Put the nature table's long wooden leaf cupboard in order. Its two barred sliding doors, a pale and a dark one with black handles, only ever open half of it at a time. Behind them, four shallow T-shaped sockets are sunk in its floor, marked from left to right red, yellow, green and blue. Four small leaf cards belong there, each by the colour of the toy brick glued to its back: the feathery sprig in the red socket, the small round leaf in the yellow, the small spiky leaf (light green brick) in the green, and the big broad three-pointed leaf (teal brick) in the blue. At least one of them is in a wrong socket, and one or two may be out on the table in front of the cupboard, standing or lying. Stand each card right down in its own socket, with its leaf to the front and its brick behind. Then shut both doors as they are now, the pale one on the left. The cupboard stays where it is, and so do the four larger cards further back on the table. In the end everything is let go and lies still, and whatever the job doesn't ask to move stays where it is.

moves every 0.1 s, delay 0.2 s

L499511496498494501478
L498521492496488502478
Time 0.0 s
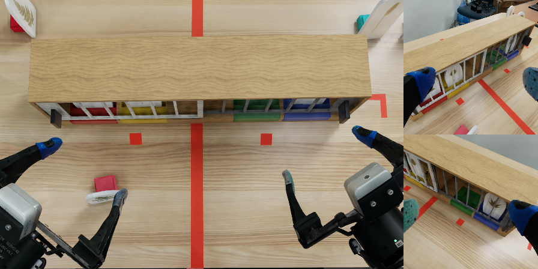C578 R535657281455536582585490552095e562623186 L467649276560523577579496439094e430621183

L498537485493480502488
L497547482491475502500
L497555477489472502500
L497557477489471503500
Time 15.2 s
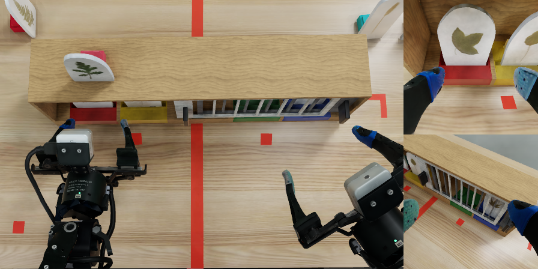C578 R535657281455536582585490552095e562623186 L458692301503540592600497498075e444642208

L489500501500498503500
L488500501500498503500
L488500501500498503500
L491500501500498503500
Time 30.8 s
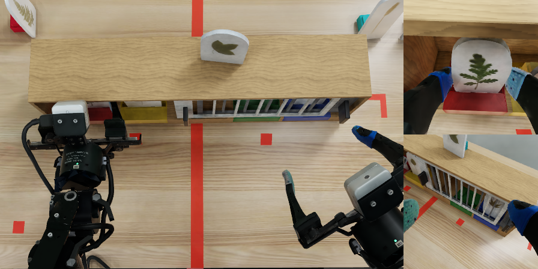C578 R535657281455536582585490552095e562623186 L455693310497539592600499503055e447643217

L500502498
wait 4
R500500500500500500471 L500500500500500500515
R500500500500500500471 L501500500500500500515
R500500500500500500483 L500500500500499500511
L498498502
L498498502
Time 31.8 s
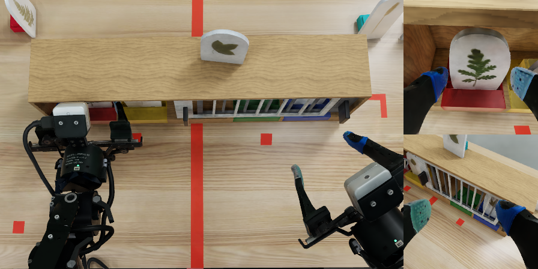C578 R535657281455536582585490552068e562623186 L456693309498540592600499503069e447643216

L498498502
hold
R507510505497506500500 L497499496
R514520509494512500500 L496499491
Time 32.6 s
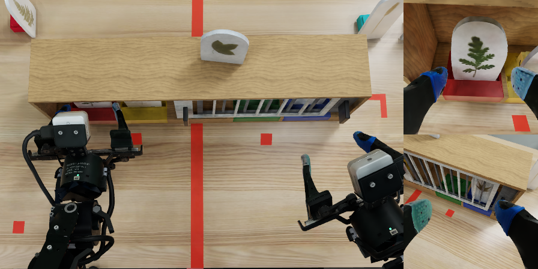C578 R542667285472546584594495534067e558628189 L456693305498540592600499503069e447643212

R521536523490519501500 L527489481489501500500
R512527523494512501500 L539488482485502500500
R506516521497505500500 L547484485485503499500
R502512519 L549484484483502498500
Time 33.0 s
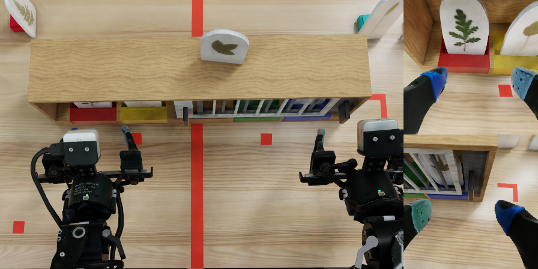C578 R553684295497559580600500503067e551637200 L464691295497555584600501503069e447641205

R500505512 L546485489487501498500
R499502505 L544484497492502499500
L538489504497501499500
L535492510
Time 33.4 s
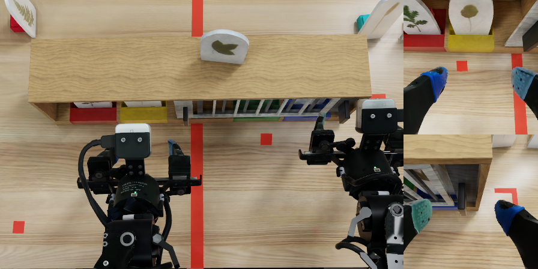C578 R554687300499561579600500501067e551639206 L479688289499570571600501500069e452642206

L524500514501500500500
L516504518
L506506519
L502507517
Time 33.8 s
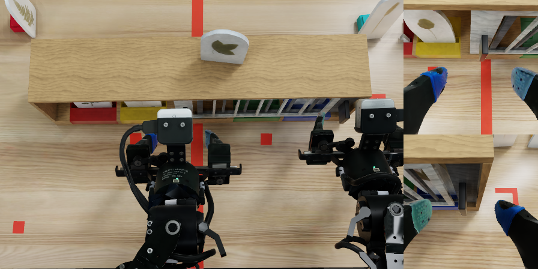C578 R553687300499561579600500502067e550639206 L492686294500570571600500500069e460644212

L499505510
L499502504
hold
hold
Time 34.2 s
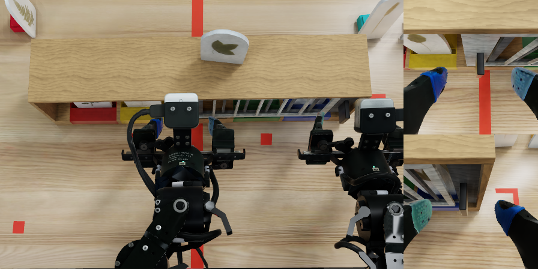C578 R553687300499561579600500502067e550639206 L492688298500570571600501499069e462644217

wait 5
R500500501500501501460 L499500502499500500460
R500500503501501501460 L498500504497500500460
R501500502501500500460 L498500504498500500460
R501500501500500500475 L499500502500500500473
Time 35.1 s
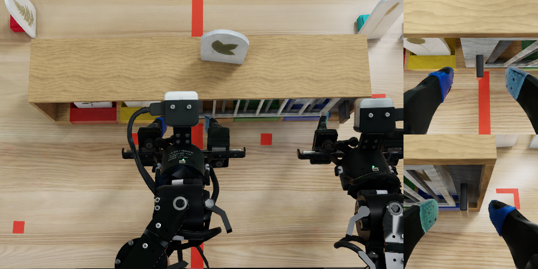C578 R553687300499561580600501501034e550640207 L492687299500572570600500499036e462644217

R490500500500500500488 L488501499501500500486
R479500500 L477501499
R460500499 L459501499503499501500
R450499499 L449501499504499501500
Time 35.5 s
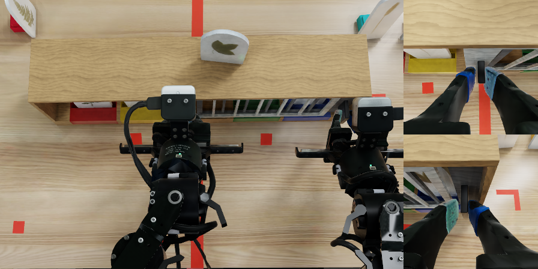C578 R552687300500560580600500501010e549640207 L491687300502571570600499498010e460644217

R443499499 L442501499504499502500
R444499499 L441500499504499502500
R443500499 L442500499504499502500
R443500499e487503509 L442500499504499502500
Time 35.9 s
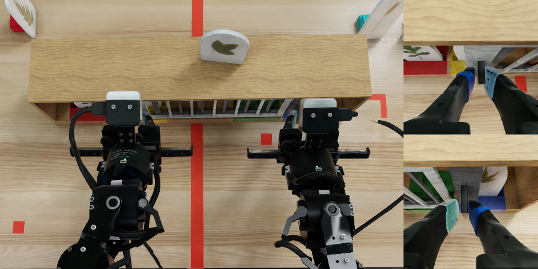C578 R533687300500560580600499501010e541642207 L473687300503567574600498498010e449643213

R450499500e493502512 L449500499504499501500
R457499500 L455501498503499502500
R470500500 L468501498
R477500500 L475502498501499502500
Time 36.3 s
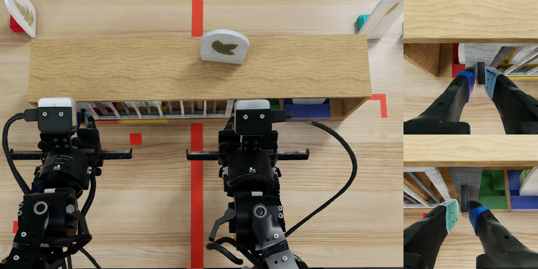C578 R513687300499560580600500501010e534643209 L453687300502562578600498499010e439640209

R486500499e503501509 L482502498
R487500499e506501509 L483502498
R492500500 L489502498
R497500500 L494502498
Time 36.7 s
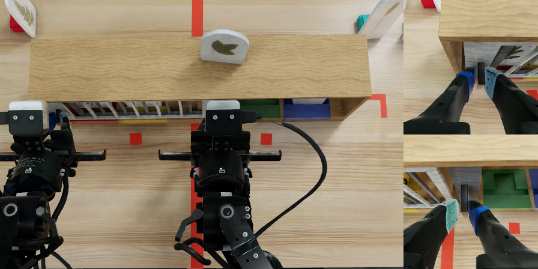C578 R504687300499560580600500501010e531643212 L444687300502561579600499499010e436639208

L496502498
L496502498
L496502498
L496502498
L496502498
L497501498
L497501498
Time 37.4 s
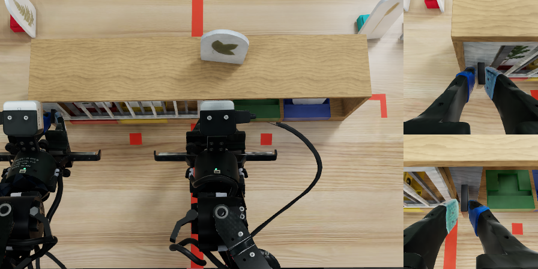C578 R504687300499560580600500501010e532643213 L443687300502561580600499499010e435638207

L497501498
L497501499
L497501499
L497501499
L497501499
L498501499
L498501499
L497501499
L498501499
L498501499
R502499494500500500540 L500499493499499500540
R504497487500500500540 L502498486499499500540
R507498480500499499540 L507494482501502499540
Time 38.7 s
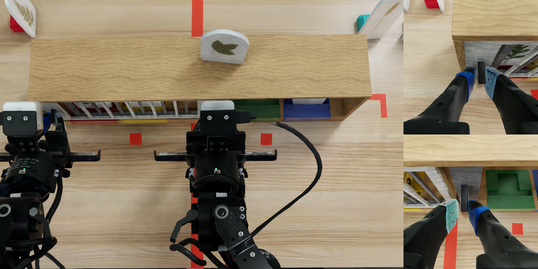C578 R503687299498560580600501502016e532643212 L442687299500561579600500500017e435638207

R507499477500498499527 L512491482503504498520
R513500484501499499515 L505483484505503498508
R520501491503501499505 L501476488506503497500
R536503499506503499500 L499474493507503497500
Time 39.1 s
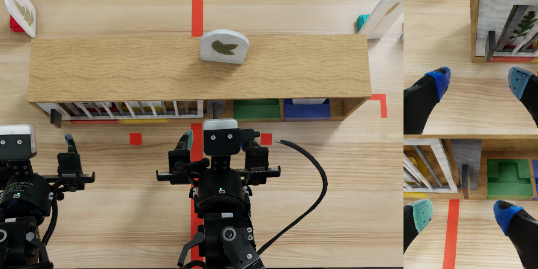C578 R505686292495560580600501506068e537642206 L440686290497562578600502502063e433634199

R549507502508504499500 L501477496507503497500
R561509504510504498500 L506486499505502497500
R564512503510503497500 L509492502503502497500
R561512502508503497500 L511495503502503497500
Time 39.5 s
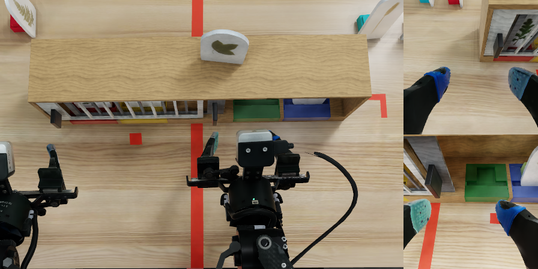C578 R519687293495549587600503504069e543640203 L436679287497557582600502502063e431630194

R555510503507502497500 L510496503502503497500
R540508509506501498500 L510496503502502497500
R529508515504502498500 L510496503502502497500
R515504521502502498500 L508497503501502498500
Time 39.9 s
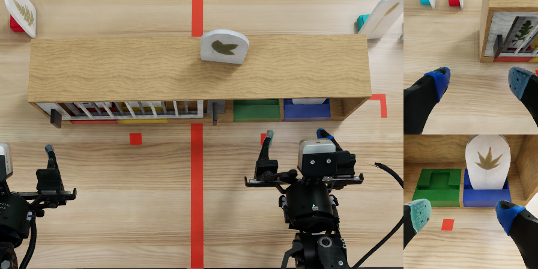C578 R537690295496540591600502503069e549639203 L436679287498557582600502502063e430630193

R509503521 L505499502
R504501513 L503499502
R503500505 L502499501
R503501500
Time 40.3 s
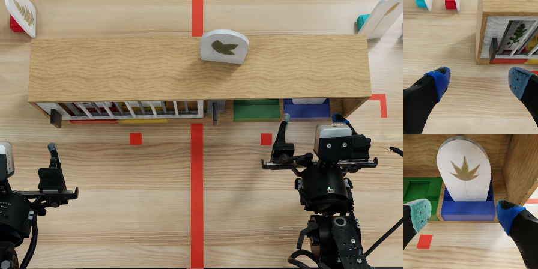C578 R542692302498538593600501502069e550640209 L437678287499556583600501500063e431630193

R503501499
R503501499
R503501499
R502501500
hold
R502501500
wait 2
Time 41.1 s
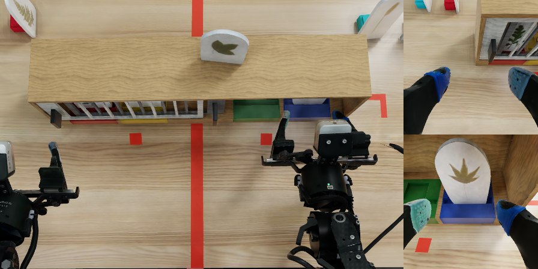C578 R542692302498538592600501502069e550640210 L438678288500556583600500500063e431630193

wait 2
R500500510
R501500521
R500499525
R498500522
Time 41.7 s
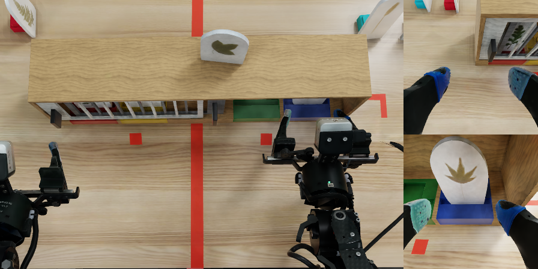C578 R543692306500538592600500500069e549641213 L438678288500556583600500500063e431630193

R497501511
R498500504
hold
hold
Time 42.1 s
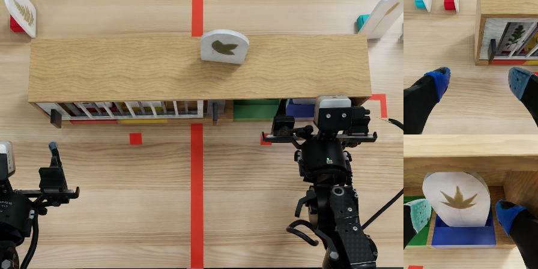C578 R543692311499538593600500501069e548642218 L438678288500556583600500500063e431630193

R500500500500499500475
R499500501500499500475
R499500501500499500485
R500500500500500500488
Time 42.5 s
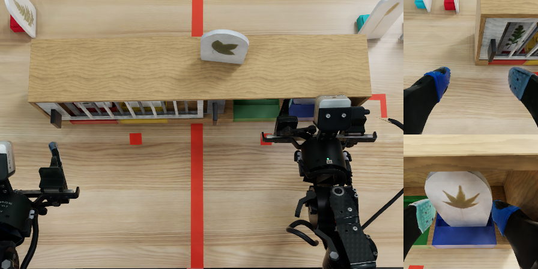C578 R542692311499538593600501501056e548642218 L438678288500556583600500500063e431630193

R500500500501500500488
R500500500501500500488
R500495500
R500489500
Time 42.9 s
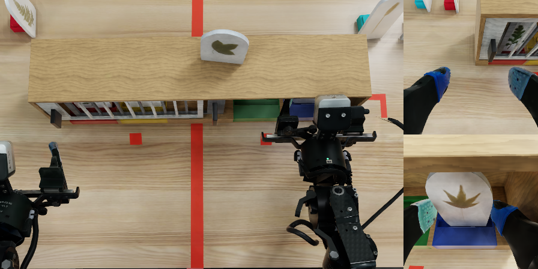C578 R542692311499537593600500501056e548642218 L438678288500556583600500500063e431630193

R501489497
R501492494
R492498494498501502490
R482499496496501503490
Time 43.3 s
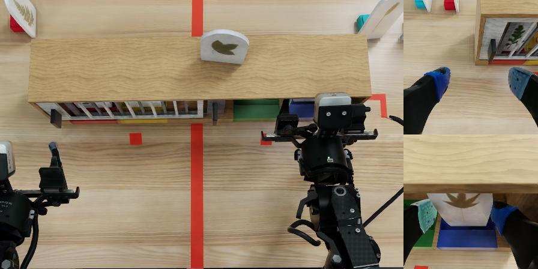C578 R542689311498537593600500502056e549641217 L438678288500556583600500500063e431630193

R473498499496501505490
R468498498496500505490
R469499497496501505490
R469499497496501505490
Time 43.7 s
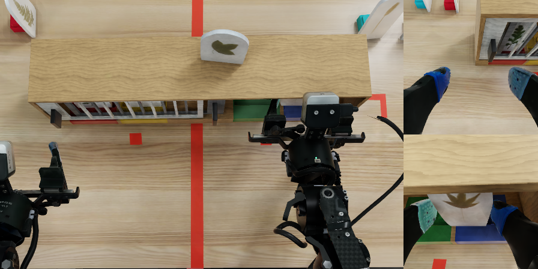C578 R535689310497543590600504501056e547642215 L438678288500556583600500500063e431630193

R473500498496500505490
R477499499497500504490
R489498500
R495496501
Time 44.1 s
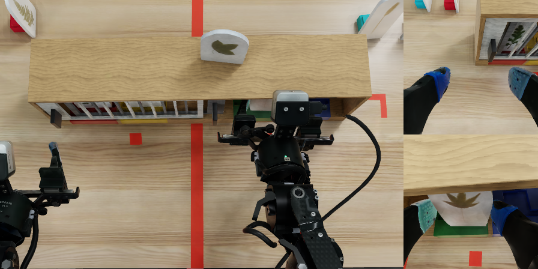C578 R524690308495549587599511500056e542643215 L438678288500556583600500500063e431630193

R500497501
hold
hold
hold
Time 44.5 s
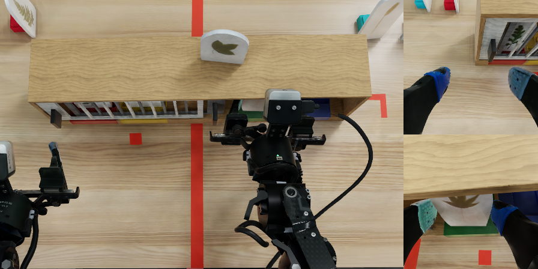C578 R522689308494549587599512500056e541643215 L438678288500556583600500500063e431630193

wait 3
R499502503
R499503505
R499504506
R500505505
R502504503e507499506
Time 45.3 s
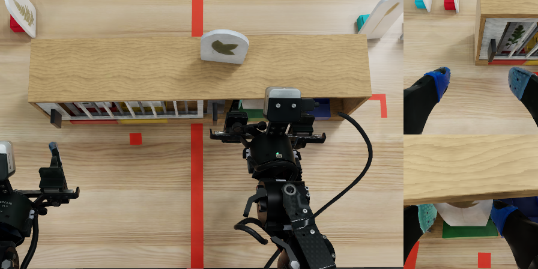C578 R522690309495549587599512499056e541643216 L438678288500556583600500500063e431630193

R504503502e509499505
R507501502
R506501501
R504501502
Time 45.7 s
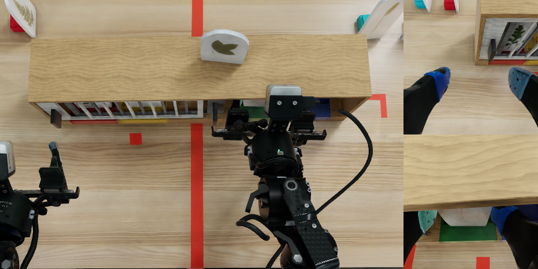C578 R523691310494549587599512500056e542643218 L438678288500556583600500500063e431630193

R504501503
R502503503502500498490
R500504502504500496490
R499506499505500495490
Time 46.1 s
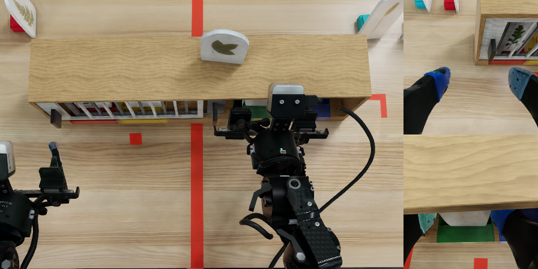C578 R523691311493547588599512501056e542643219 L438678288500556583600500500063e431630193

R499506498505500494490
R499505497505500494490
R499505497505501495490
R499503498503501497490
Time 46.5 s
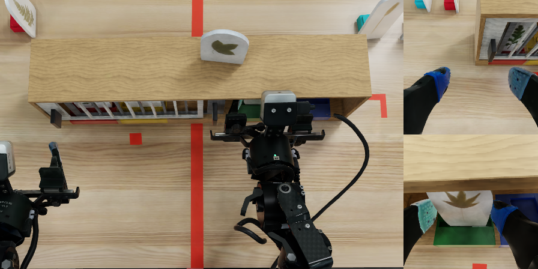C578 R522692311496540591600504502056e541643219 L438678288500556583600500500063e431630193

R500502499e505499504
Re507499504
hold
hold
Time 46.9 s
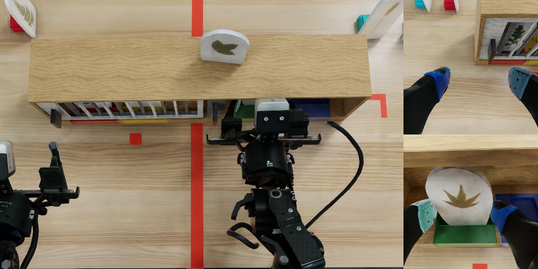C578 R522692310498537593600501501056e541643220 L438678288500556583600500500063e431630193

hold
R500501500500500500514
R500500501500500500513
R500501500500500500510
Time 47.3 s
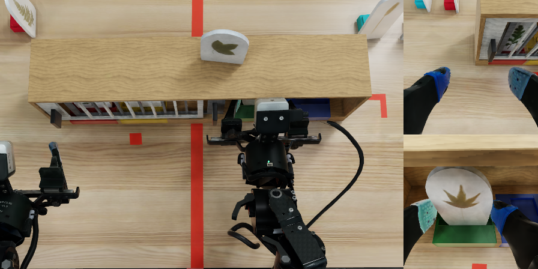C578 R522692310498538593600501502057e541643220 L438678288500556583600500500063e431630193

hold
hold
hold
R500499488
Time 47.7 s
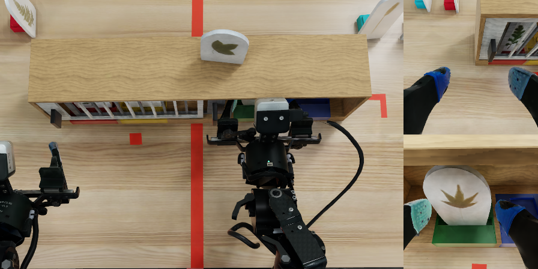C578 R522693310498538593600501502068e542643220 L438678288500556583600500500063e431630193

R500498477
R499494470
R498489472499500500500
R495473481498501500500
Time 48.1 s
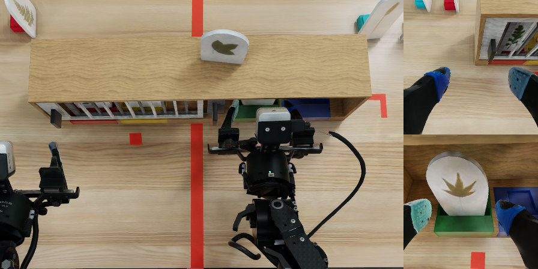C578 R522692305498538593600501501068e543643216 L438678288500556583600500500063e431630193

R493461487497502500500
R490445491499503501500
R490440490498503501500
R486446495498503501500e489500489
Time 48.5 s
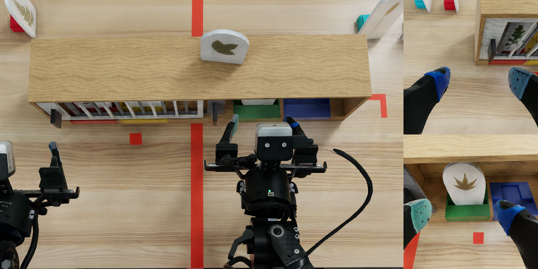C578 R521678298502542591600500498068e546641207 L438678288500556583600500500063e431630193

R484453501498502502500e476504495
R479466511496503503500
R476471522496504501500
R474480527500503501500e465507529
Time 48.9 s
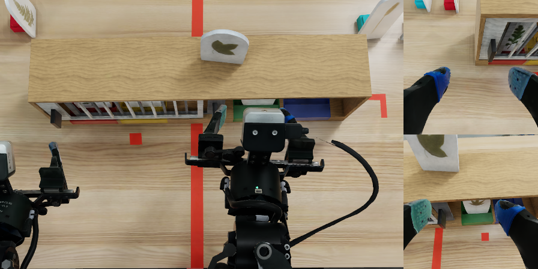C578 R516662297504547588600500495068e542641206 L438678288500556583600500500063e431630193

R479489526504503501500e469503521
R491505519506503499500
R499509518511504498500
R502510509506503499500
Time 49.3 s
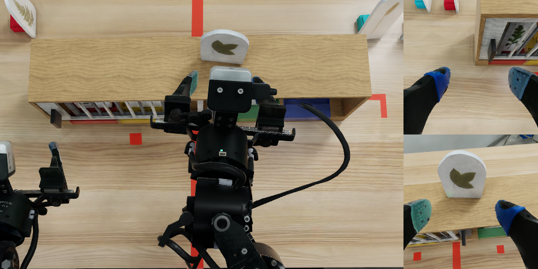C578 R507655306507545589600501491068e532643215 L438678288500556583600500500063e431630193

R501507502
hold
R501499501
R501499500
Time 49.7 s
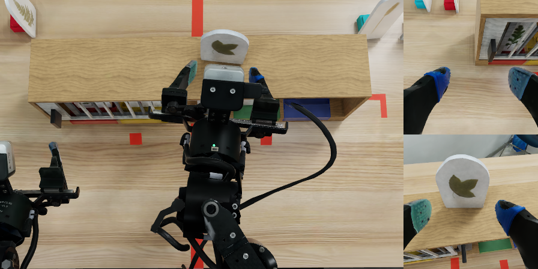C578 R507658309510538592599500489068e530643216 L438678288500556583600500500063e431630193

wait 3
R502504510500500499515
R502509521500500499515
R503509524500500499508
R502508520
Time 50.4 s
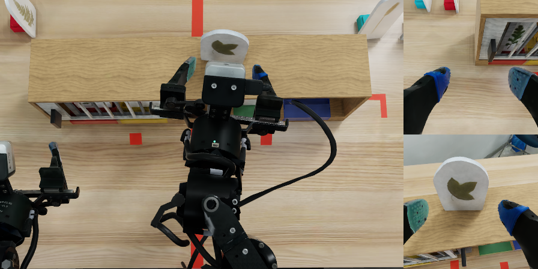C578 R507659312511538592599500488078e530643217 L438678288500556583600500500063e431630193

R501505511
R499502504
R498501501
hold
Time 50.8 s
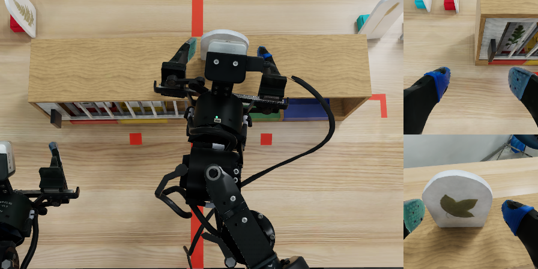C578 R508661318512538592599499487082e529643223 L438678288500556583600500500063e431630193

hold
hold
hold
hold
